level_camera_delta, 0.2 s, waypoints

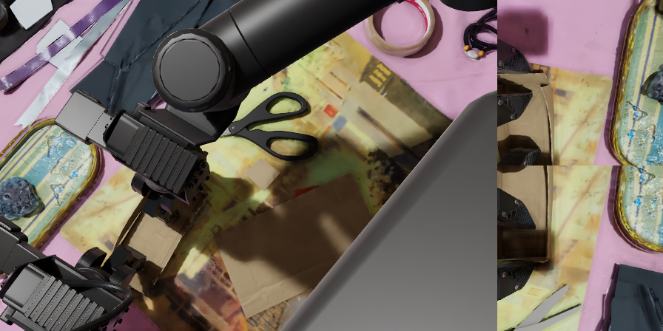R -90 881 142, -1 100 -2, 52 3 85, 42. L -155 871 30, 10 98 17, 50 -19 84, 26. Camera 898, 0 98 19, 100 0 0

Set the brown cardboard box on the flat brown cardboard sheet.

R500500500500500500499 L500499500499500501474
